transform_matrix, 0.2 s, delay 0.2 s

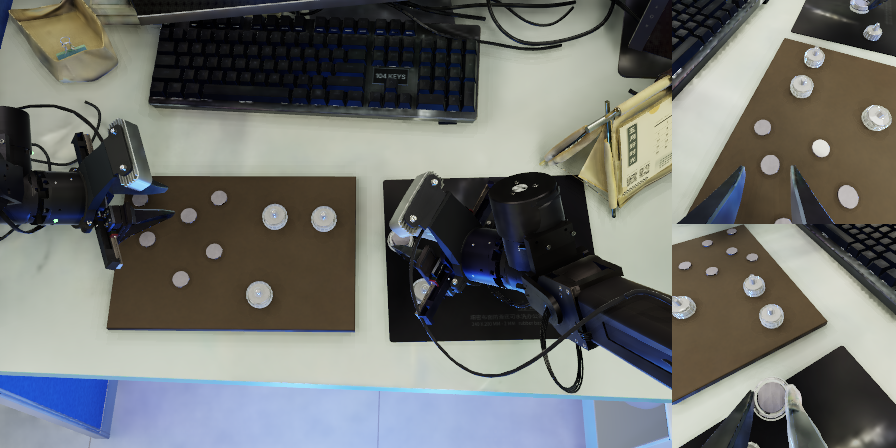R 334 -60 69, 38 71 -60, 88 -48 -2, 23. L 376 231 76, 27 -75 -60, -93 -36 3, 32. Camera 23 -9 861, 38 4 -92, 3 -100 -3
right matrix: 0.302 0.875 0.379 0.334 0.515 -0.484 0.707 -0.060 0.802 -0.018 -0.597 0.069; gripper: 0.023
left matrix: 0.238 -0.932 0.274 0.376 -0.556 -0.362 -0.748 0.231 0.796 0.025 -0.605 0.076; gripper: 0.032

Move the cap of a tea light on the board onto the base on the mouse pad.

right matrix: 0.406 0.751 0.522 0.351 0.447 -0.661 0.603 -0.101 0.797 -0.011 -0.604 0.064; gripper: 0.013
left matrix: 0.310 -0.880 0.361 0.398 -0.535 -0.475 -0.699 0.277 0.786 0.024 -0.617 0.046
